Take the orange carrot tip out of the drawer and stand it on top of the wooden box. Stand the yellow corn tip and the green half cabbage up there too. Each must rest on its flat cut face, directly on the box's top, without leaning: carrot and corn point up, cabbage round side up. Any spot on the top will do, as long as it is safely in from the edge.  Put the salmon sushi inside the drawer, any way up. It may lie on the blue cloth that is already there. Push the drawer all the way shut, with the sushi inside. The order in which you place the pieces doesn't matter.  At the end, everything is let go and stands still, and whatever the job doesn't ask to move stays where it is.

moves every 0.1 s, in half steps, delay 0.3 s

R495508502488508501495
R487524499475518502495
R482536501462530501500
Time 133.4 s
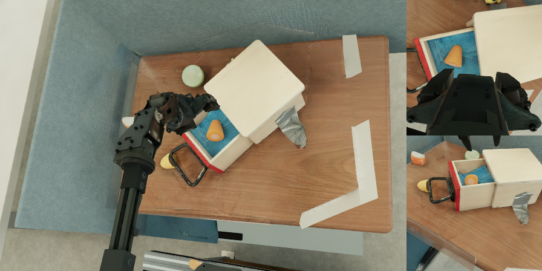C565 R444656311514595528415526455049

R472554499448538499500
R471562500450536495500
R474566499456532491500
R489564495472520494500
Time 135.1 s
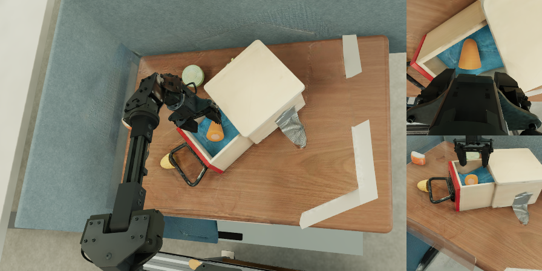C565 R440671311520596481403516481045

R498532495498500504500
R503536493
R508532493
R506524496498502499500
R503520497
R503518497
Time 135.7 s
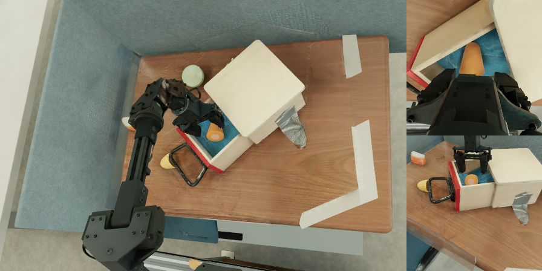C565 R440677310519596480403515479045

R503514497
R504508500
R504504500
R504504500502502501460
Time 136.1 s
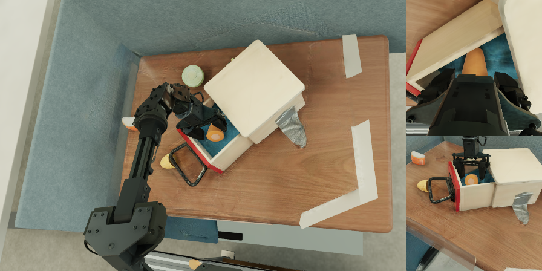C565 R440680309519596479403515480045

R504502500502502501460
R504502500500502500466
R504504500500502500466
R503504497500502500466
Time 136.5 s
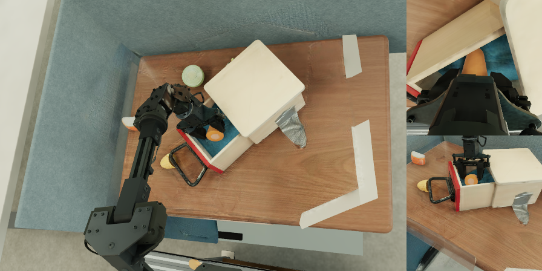C565 R440681309519596480403515480035

R502480501
R501462503502500501490
R500446504
R500438504
R499440508
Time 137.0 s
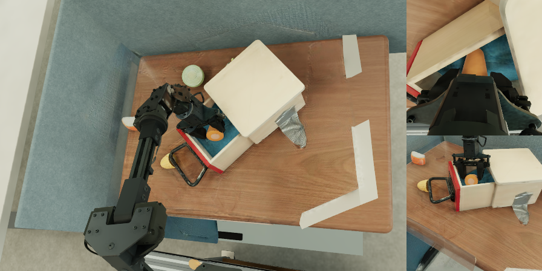C565 R440681309519596480403515480035

R498448510505498502490
R498466505
R498478505
R496484505
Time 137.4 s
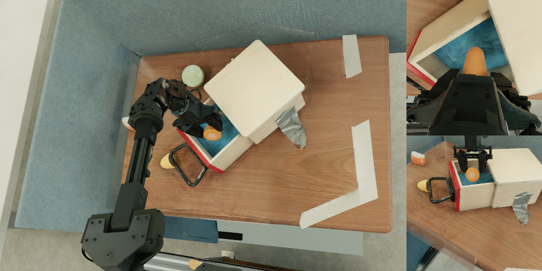C565 R441673308519595477403515481035

R496486505
R498486504
R498486504
R498490504
R497494501
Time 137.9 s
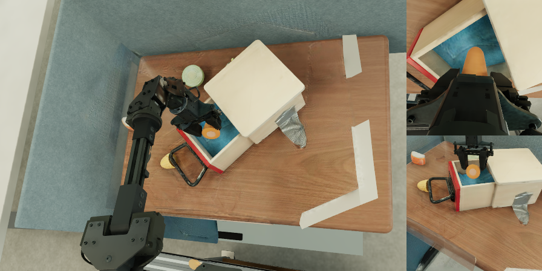C565 R441672308519596478403515482035

hold
hold
hold
hold
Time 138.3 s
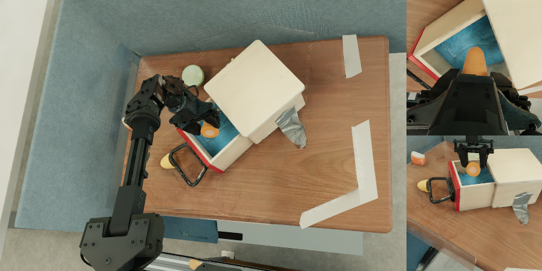C565 R441670309519596479403515481035

R492490503501506487490
R485478504504514476490
R488472512513528460490
R487472518519536447490
R501476531530542443490
R514482537540546441490
R526490540546546442490
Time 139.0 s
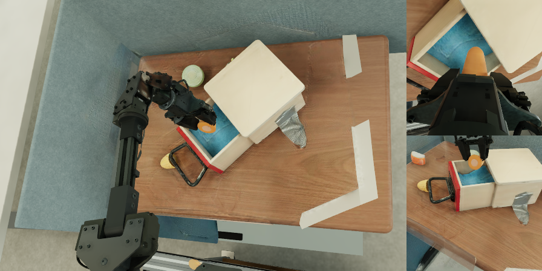C565 R441664310535592481406535501035

R529492544550544441490
R531496544556540444490
R533500543558536443490
R536500542562530444490
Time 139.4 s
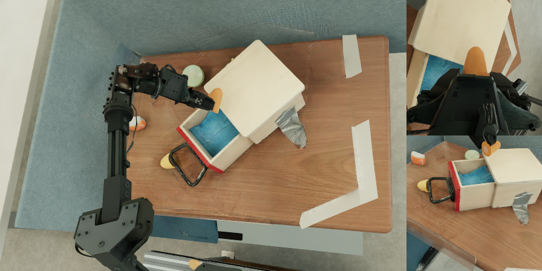C565 R446658317565575490436561547035

R538502543566526446490
R537508540565518448490
R533516539564512450490
R530536531554508458490
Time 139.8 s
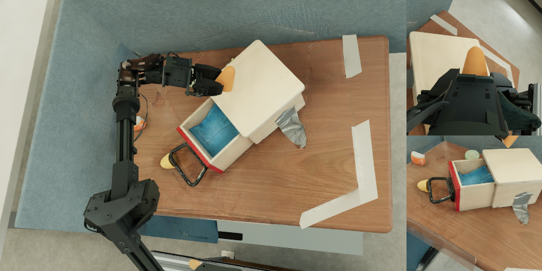C565 R454655326588547499477546585035

R527552523541504468490
R518558514522500481490
R509558509505498494490
R505542502
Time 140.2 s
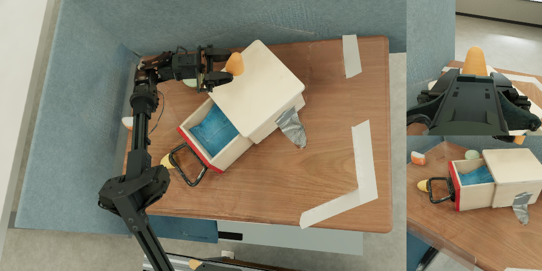C565 R459657334599516505493508599035

R502532501500500500490
R503520499500500500514
R504512502500500500514
R504508502501500498511
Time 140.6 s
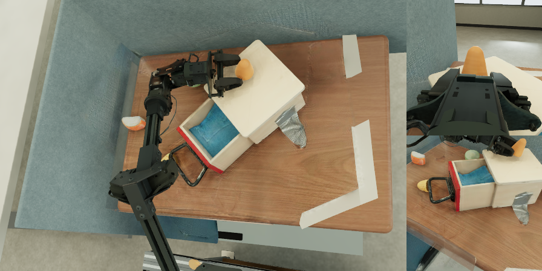C565 R460665335599510505494503600035

R504508502
R504508502
R504508500
hold
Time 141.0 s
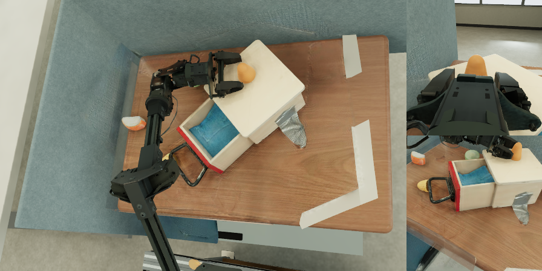C565 R460666335599510505494502600047

hold
hold
hold
hold
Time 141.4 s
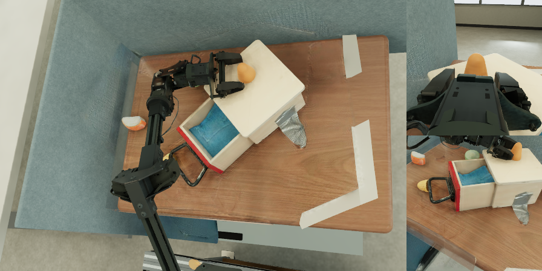C565 R460667335599510505495502600047

R480482500502500501500
R461464500504498502500
R441452500
R422452498
R391460495508494526500
R368478491514492548500
R361494488516492566500
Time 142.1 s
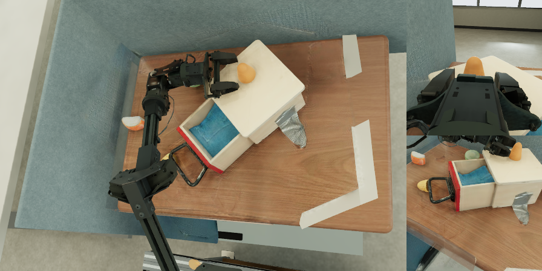C565 R456663334600509504496502600047

R357510487515490579500
R361516484513494583500
R367518484512498582500
R370520481506502579500
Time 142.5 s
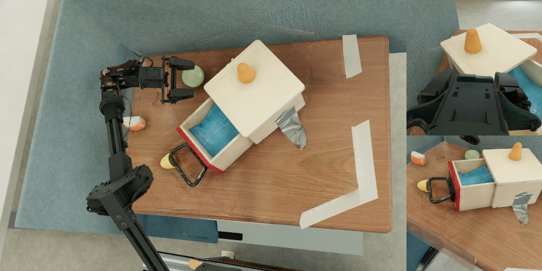C565 R433663332589545506496494600047

R371520480502504580500
R376532479495508575500
R379546477491510570500
R406554480490510552500
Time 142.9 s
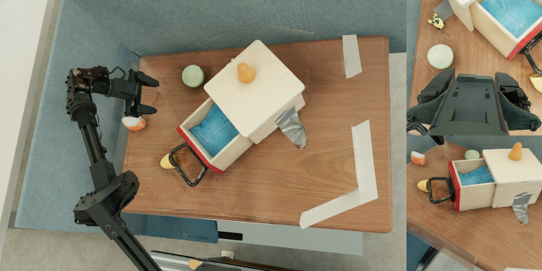C565 R408670328550587506506490599047

R435558480489508535500
R465552485493502516500
R484544486496498505500
R491522491
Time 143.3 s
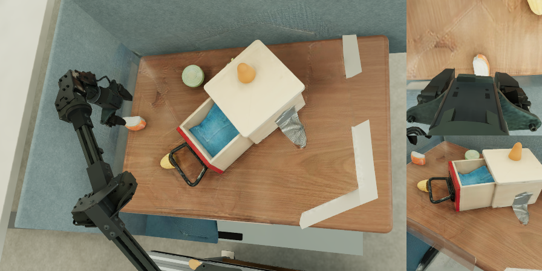C565 R387677325506600501517498599047

R490508493
R490502493
R490502493
R490500493
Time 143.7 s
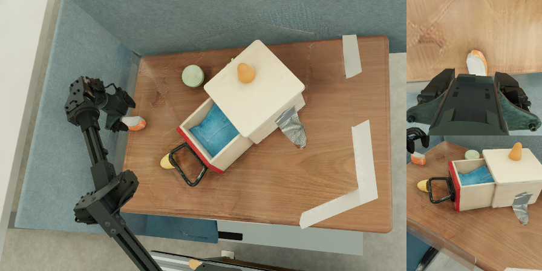C565 R385684324502600499518501598047

R490500493
R491502496
R495500498
hold
hold
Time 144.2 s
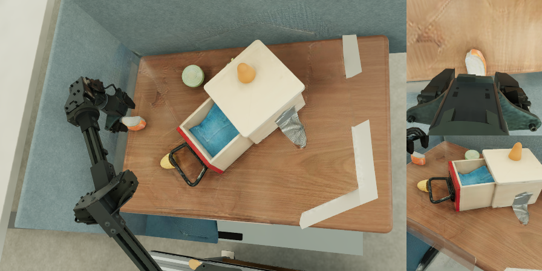C565 R385684324501600499517501598047

hold
R497512497499498502500
R496522494499496502500
R499530493
R498530495
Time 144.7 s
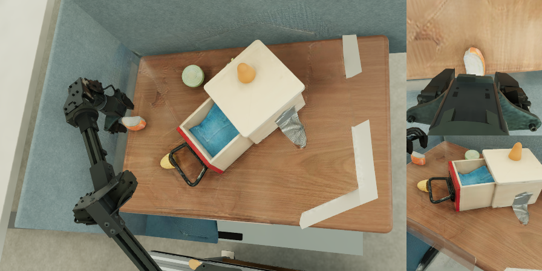C565 R384684324501600499517501599047

R499526497
R499522497
R501514498
R501508498
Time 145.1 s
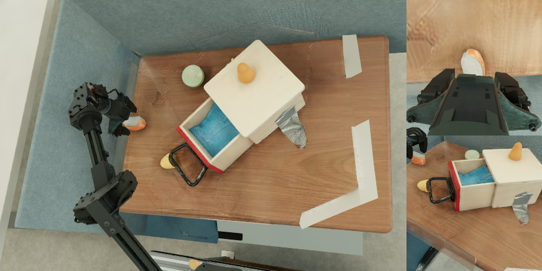C565 R383689323500600499517501599047

R501506498500500500460
R501504498500500500460
R501502498500498500467
R500500500500498500473
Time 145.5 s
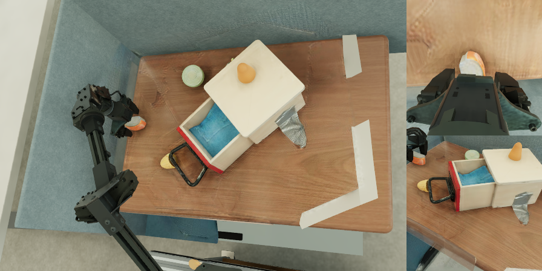C565 R383692323500600499516501599040

R500500500500500500473
R501500498500500500473
R499470502502498501490
R498438505504498502490
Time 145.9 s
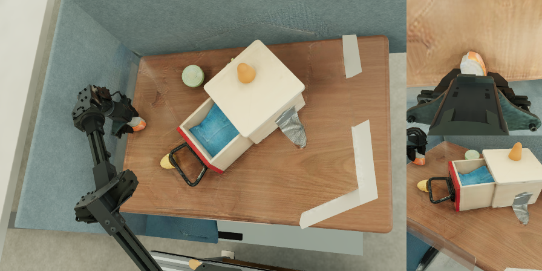C565 R383692323500600499516501599028

R498436505
R495436506
R495458506
R498478505
R498488504
R499488502
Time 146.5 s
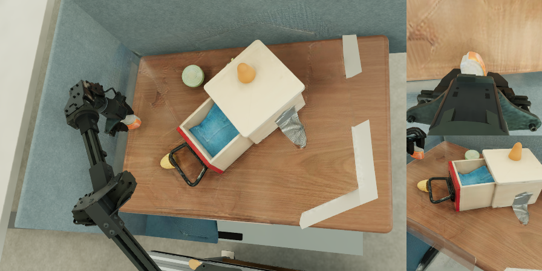C565 R384685323501600497516502599028

R499488502
R498488504
R499490502
R499494502
hold
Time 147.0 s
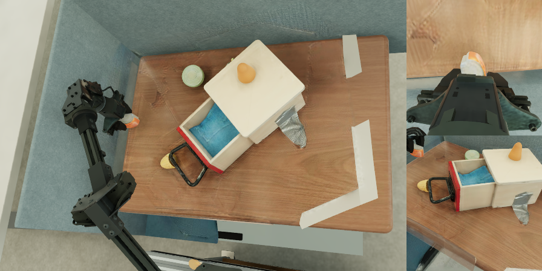C565 R384684323500600498516502599028

hold
hold
R522496499498498499490
R547488499495496498490
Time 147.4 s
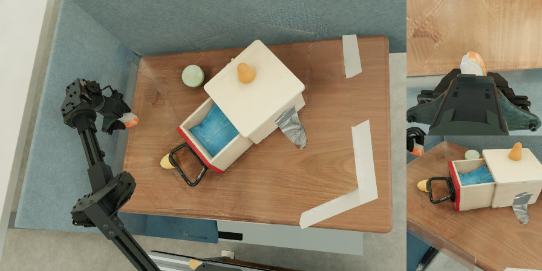C565 R383683323500600499516501599028

R571472497496492498490
R589466496496490498490
R610452494499490502490
R619446489501488503490
R626448482505490502490
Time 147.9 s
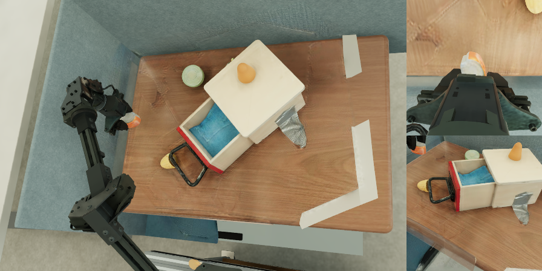C565 R389679321500600496506504600028

R627450480507492503490
R629466470506494501490
R631480467508496501490
R623508465506500501490
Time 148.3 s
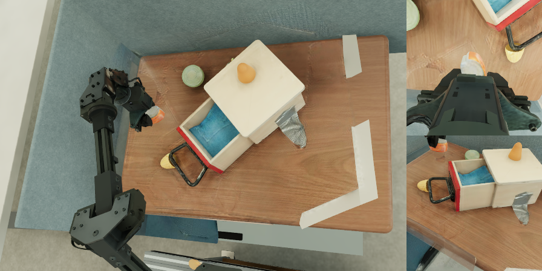C565 R410668318498600497493503600028

R618530465507504499490
R575564474501504498490
R540586483495506498490
R517574490494504499490
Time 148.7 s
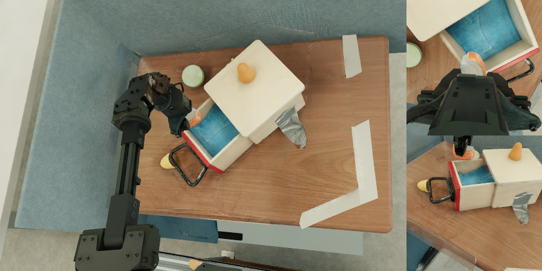C565 R433666312497600502486497599028

R507560490494502499490
R505542494
R505530494
R506522492496502498515
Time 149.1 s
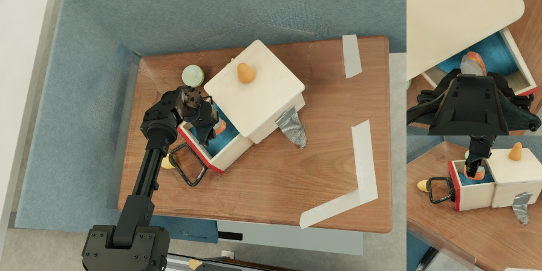C565 R440677311498600504488495599028

R505516494496502498515
R505512494496502498513
R505510494
R505510494
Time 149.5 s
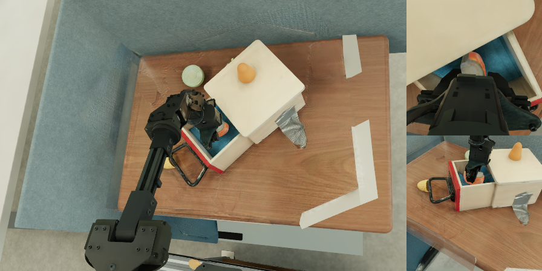C565 R440680311499600504487496599034

R504510495
R503508497
R502506496
hold
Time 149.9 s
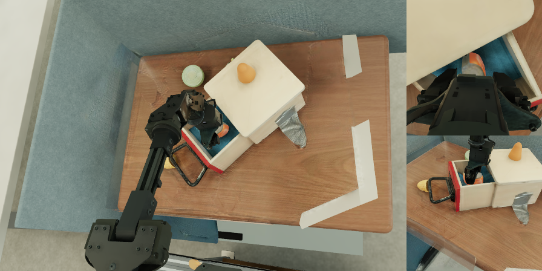C565 R440681310499600504487496599042

hold
hold
hold
R498470504504500502500
